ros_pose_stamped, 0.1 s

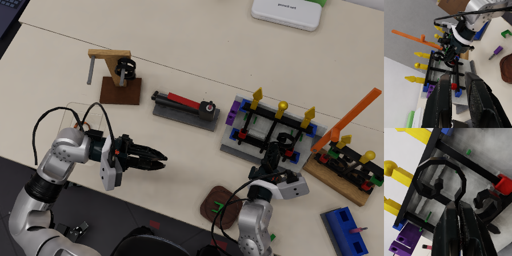R 369 -131 145, 99 -7 -16, -17 -49 -86, 3. L 237 87 230, 16 -98 -14, -59 2 -80, 15. Camera 75 -34 922, 34 12 -93, 32 -95 0
right_pose: {position: {x: 0.3686, y: -0.1314, z: 0.1447}, orientation: {x: -0.645, y: 0.403, z: -0.573, w: 0.305}}
right_gripper: {position: 0.0035}
left_pose: {position: {x: 0.2370, y: 0.0873, z: 0.2301}, orientation: {x: 0.287, y: -0.698, z: 0.638, w: 0.151}}
left_gripper: {position: 0.0146}

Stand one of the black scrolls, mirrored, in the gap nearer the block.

right_pose: {position: {x: 0.3714, y: -0.1300, z: 0.1439}, orientation: {x: -0.647, y: 0.401, z: -0.573, w: 0.306}}
right_gripper: {position: 0.0000}
left_pose: {position: {x: 0.2370, y: 0.0872, z: 0.2301}, orientation: {x: 0.286, y: -0.698, z: 0.639, w: 0.151}}
left_gripper: {position: 0.0142}
